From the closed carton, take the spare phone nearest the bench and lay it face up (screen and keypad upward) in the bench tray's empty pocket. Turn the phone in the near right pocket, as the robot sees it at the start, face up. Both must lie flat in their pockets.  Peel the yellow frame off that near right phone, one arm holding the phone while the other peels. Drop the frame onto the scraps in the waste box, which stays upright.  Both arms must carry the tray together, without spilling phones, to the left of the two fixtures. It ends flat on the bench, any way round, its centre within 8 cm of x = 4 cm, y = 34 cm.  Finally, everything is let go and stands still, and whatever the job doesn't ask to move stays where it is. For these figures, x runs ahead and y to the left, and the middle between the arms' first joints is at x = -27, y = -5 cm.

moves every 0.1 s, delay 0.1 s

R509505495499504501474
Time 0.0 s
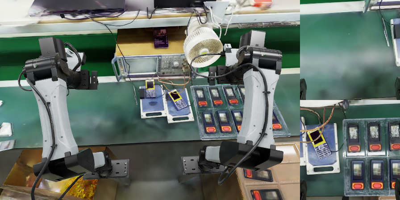C559 R570634358497589545600502503098 L435631354500587549600500500098

R517510491499508501474
R527516485498513502486
R531516481499515502500
R532514480500515502500
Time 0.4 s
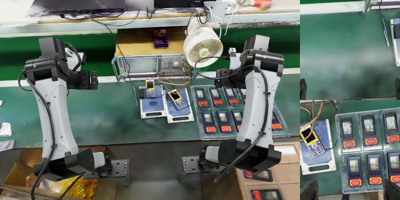C559 R577639355500591542600503493073 L435631354500587549600500500098

R531514481500515502500
R531515482500514503500
R530516483500514503500
R530516482500514503500
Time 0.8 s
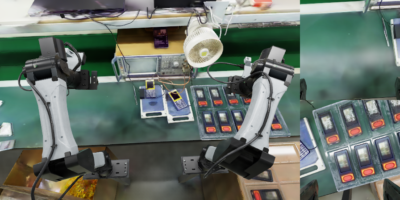C559 R589645349506592538596505473073 L435631354500587549600500500098

R530516482500514502500
R530515483501514502500
R529517482500514502500
R529518481500514502500
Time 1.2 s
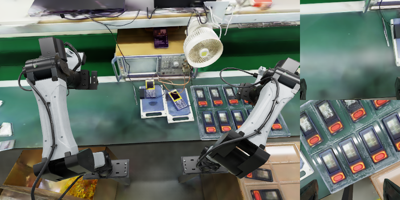C559 R600651342511593535589506456073 L435631354500587549600500500098

R527519482500514502500
R526521481499515503500
R525524480499515503500
R523523480498515503500
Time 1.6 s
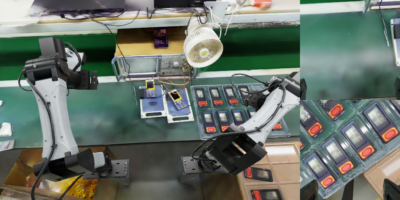C559 R610657336514594531581507441073 L435631354500587549600500500098

R521524477498516503500
R521525475498518503500
R519524474498517503500
R517525472497518503500
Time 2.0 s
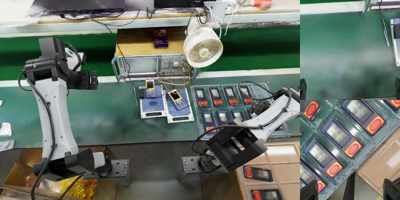C559 R617665328516595526569508428073 L435631354500587549600500500098

R515526471497518503500
R513526471497518502500
R510527469497518503500
R509528468497518502500
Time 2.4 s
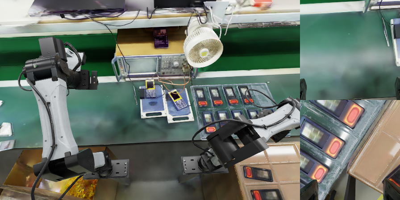C559 R621673319518596520555507417073 L435631354500587549600500500098

R508527468497518502500
R506528467497518503500
R505528466497518503500
R503528465497518503500
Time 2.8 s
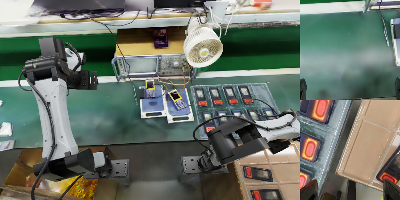C559 R624682309518597514538506408073 L435631354500587549600500500098

R502529465497518503500
R502529465497518502500
R502527467497517502500
R502519476497512501500
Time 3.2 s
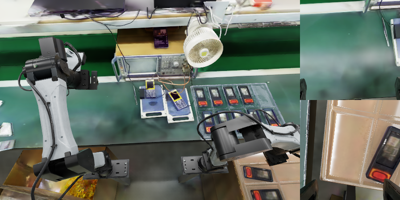C559 R624691298517598508520505402073 L435631354500587549600500500098

R502516480498510501500
R501514483498509501500
R499515482498510502500
R498514485498508503500
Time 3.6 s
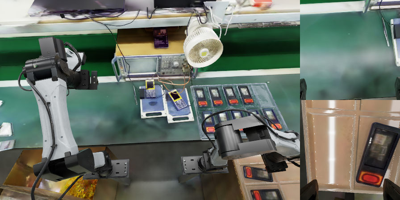C559 R626696292518598505510503401073 L435631354500587549600500500098

R498512487499507502500
R497510489499506502500
R496508492499505502500
R496507493499505502500
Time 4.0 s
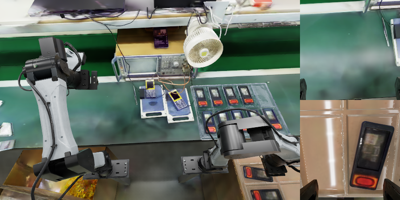C559 R626699288518598503504502400073 L435631354500587549600500500098

R496508492499505503500
R495509490499505503500
R495509491499505503500
R495507494499504503500
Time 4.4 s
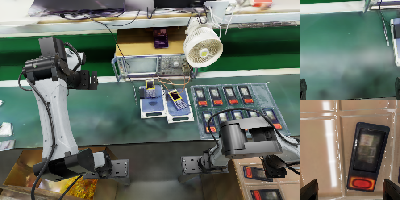C559 R627700286518598501501501400073 L435631354500587549600500500098

R495505496500503503500
R495504497500502503500
R494503498500502503500
R495503498500502503500
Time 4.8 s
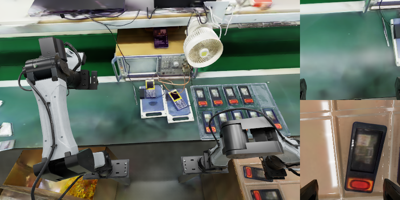C559 R627701285518598501499501400073 L435631354500587549600500500098

R495503499500502503500
R495503499
R495502499
R496501499
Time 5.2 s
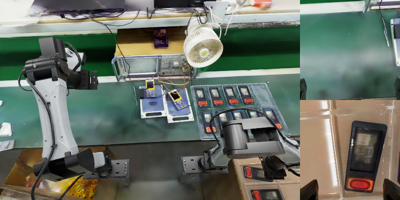C559 R627701285517599501498501400073 L435631354500587549600500500098

R496501499
R497501500
hold
hold
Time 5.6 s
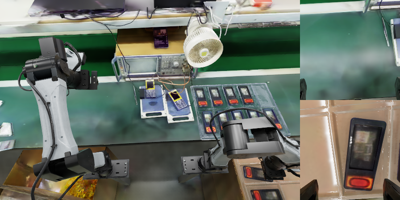C559 R626701285515599500497501400073 L435631354500587549600500500098

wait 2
R500507497500502500490
R500513494500504500490
R500522490500508499494
R503524488499509498500
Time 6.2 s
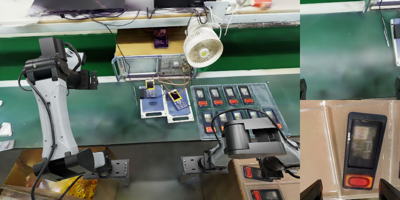C559 R624704284513599500495501400063 L435631354500587549600500500098

R507521488499509496500
R511516490499507495500
R512513492499505494500
R512510494499503495500
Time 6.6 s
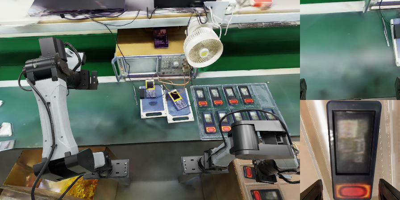C559 R622712281511599499486501401062 L435631354500587549600500500098

R510509496499502495500
R510507497499501496500
R508506498499501496500
R508506498499501497500
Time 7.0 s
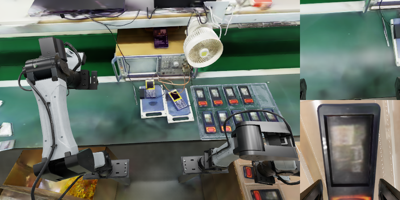C559 R623715280512599499484500401062 L435631354500587549600500500098

R507507498499500497500
R507506499499500497500
R506504499500500497500
R506501499500500497500
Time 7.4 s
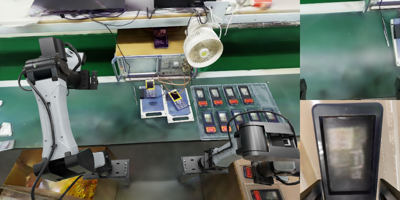C559 R623718280513599498484500401062 L435631354500587549600500500098

R507499499500500497500
R506499499
R505499500
R505500500
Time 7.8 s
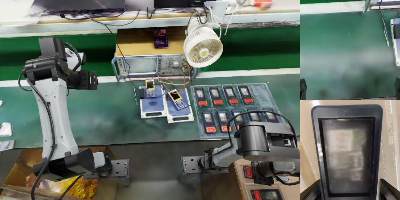C559 R624718280513599498484500401062 L435631354500587549600500500098

R504500500
R503500500
hold
hold
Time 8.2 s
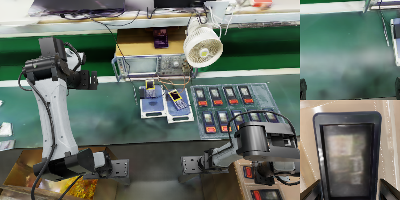C559 R625718280515599498484500401062 L435631354500587549600500500098

R500500500500500500494
R499500500500500500494
R499500500500500500488
R499500500500500500488
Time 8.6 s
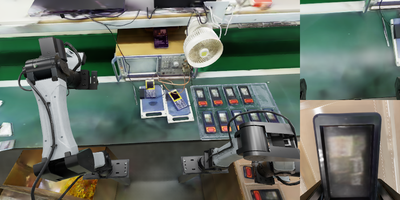C559 R625718280515599498484500401056 L435631354500587549600500500098

R500499500500500500488
R500500500500500500494
R500500500500500500494
R500500500500500500494
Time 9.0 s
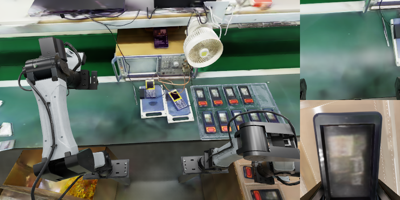C559 R625718280515599498484500401054 L435631354500587549600500500098

R500500500500500500504
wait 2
R500490500 L507503500503503501460
R500481500 L514506499505505503460
R501466500 L523509499510509505461
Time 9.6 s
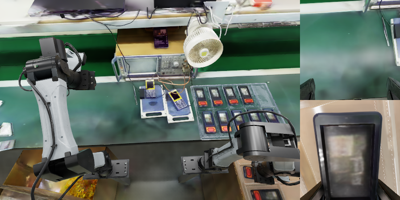C559 R625718280515599498484500401054 L435632353500588548600500499069

R504452500 L529506501515511507481
R505453499 L524502504516509506490
R500457510500497500500 L525501508518509506500
R494462521500495502500 L526503510519509506500
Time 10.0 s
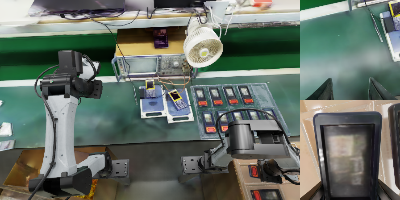C559 R627706280518598498484500401054 L445637351503584555599507485040

R493468522500495503500 L523503510517508505500
R494471530500494501500 L521499510517506505500
R495475533500494501500 L520496512518505505500
R495476540500493500500 L524500510518507505500
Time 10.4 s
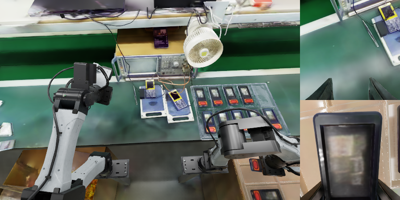C559 R625698287515599499491501400054 L454642351505577563595515474040

R498479528500496499500 L515497509514504503500
R498479527499497498500 L514495509515503502500
R498477530499496498500 L518495510516505503500
R499474539499493497500 L525501507517508504500
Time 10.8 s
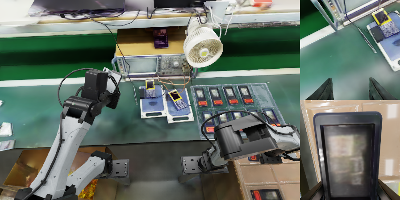C559 R623695298514599500498501400054 L461644351507571570592523468040

R500477529500495497500 L517497507514505502500
R497478527500496497500 L517495508515504502500
R494478529499496498500 L520494509517506503500
R492475536499494498500 L526498506517508504500
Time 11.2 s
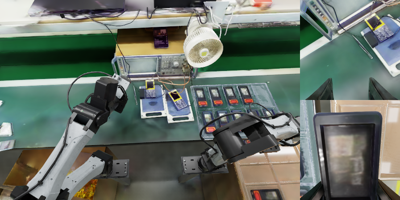C559 R621691308514599501507500400054 L468648351511565576588530462040

R488475538500493497500 L527499506518509504500
R485477535500493498500 L527497507519509504500
R482479532500494498500 L526495507519508503500
R479479531500494498500 L527493506519508503500
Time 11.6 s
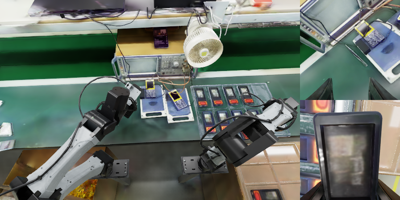C559 R616686321514599503518500402054 L477653351517558580579540455040

R476479530500494497500 L528492506519509502500
R475479529500494497500 L528492505519509502500
R472479527500494497500 L528493505519509502500
R471480525501494497500 L530493504518509502500
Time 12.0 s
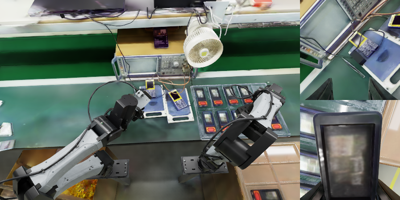C559 R607683331513599504529500404054 L485656351523548584571551451040

R468481524501494497500 L531494504518509502500
R479483515501497497500 L521490505515506500500
R479483516501497497500 L521489504515506499500
R476483518501497497500 L523488503515507499500
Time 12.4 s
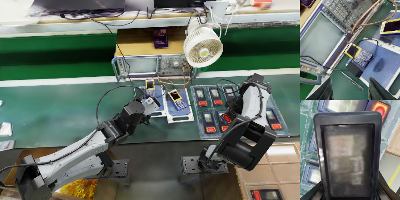C559 R597681338512599505537500407054 L493659351530541586562561450040

R469483524501494497500 L530493500516509501500
R477485517501496497500 L522493500513506500500
R479487516501497497500 L525492500514508500500
R476488517500497498500 L530491499517510500500
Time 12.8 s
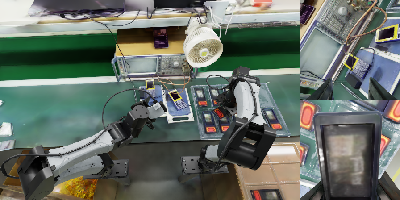C559 R587678345513599507545501410054 L501661350536535587554568450040

R478488517500496498500 L529493498515509500500
R482489515500497498500 L534494496517512501500
R488491510500499498500 L538490496519513500500
R494492506 L530487497516511498500
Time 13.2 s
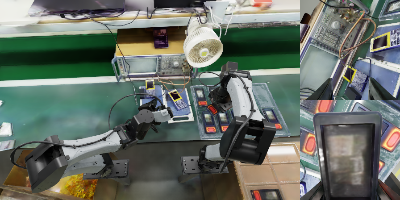C559 R580677349512599508549501413054 L510665350544528585543577453040

R497492504 L533488494517512499500
R500492502 L537485492519514499500
R501493501 L532487493516512498500
R501493501 L534489491516514500500
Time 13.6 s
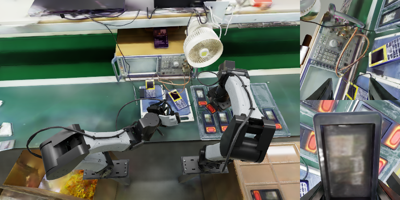C559 R578676350512599507549501413054 L520667349552521583532585458040

R501493501 L537485491518515499500
R501494501 L532486491515513498500
R501496500 L537487490516514499500
L542480490519516498500
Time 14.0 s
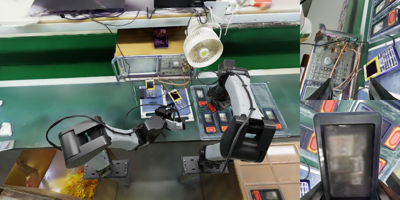C559 R579675351514599508549500413054 L528672347560518578520591464040

L536479492516513496500
L538483490517515498500
L540483488518516498500
L535483490515514498500
